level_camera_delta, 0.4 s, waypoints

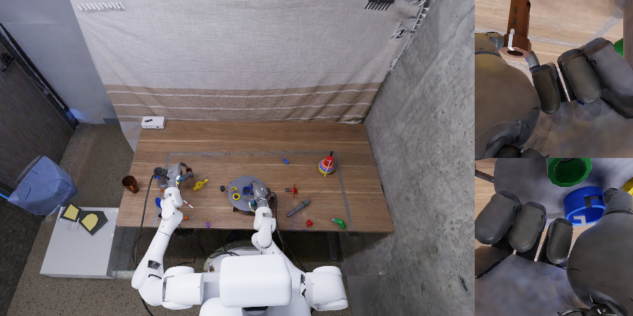R 35 1297 614, -41 87 28, -57 0 -82, 51, tips -54 -135 234, -54 -196 235, -22 -142 136, 2 -144 130, 17 -149 127. L -287 1295 744, 37 86 35, -69 1 72, 30, tips -73 151 214, -73 192 216, -40 150 120, -16 154 117, 1 158 112. Camera 1402, -1 84 54, 100 2 0

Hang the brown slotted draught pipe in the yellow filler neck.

R500500500500500500453i500500500r500500500 L574452485500535494470t500500500i500500500l500500500
